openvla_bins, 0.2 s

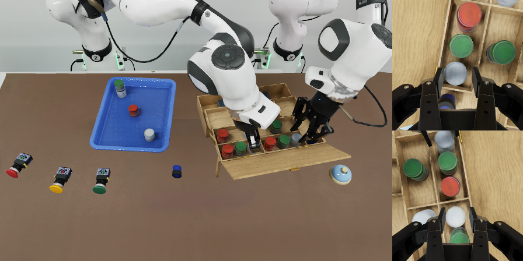R 176 36 889, 33 54 77, 4 81 -59, 41. L 305 10 905, -32 65 69, -38 -75 54, 42. Camera 873, 1 -58 -81

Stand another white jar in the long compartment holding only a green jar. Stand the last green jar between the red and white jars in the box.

104 106 125 128 127 123 153 107 113 112 128 127 128 154
